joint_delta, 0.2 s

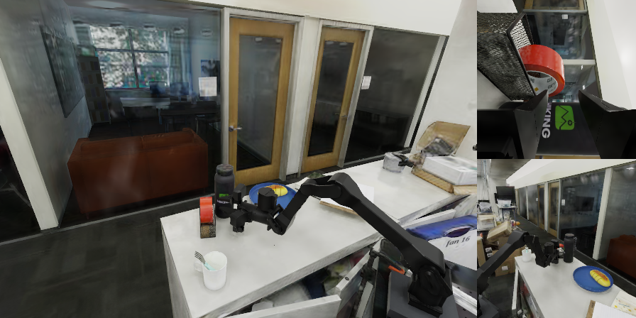R joints -4 152 85 67 -13 -91, 640 -7 110, 99 15 0, 0 1 100, 40. Camera 185 596 622, 50 -77 -39, -84 -55 3

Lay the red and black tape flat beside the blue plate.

R500500500500500500501
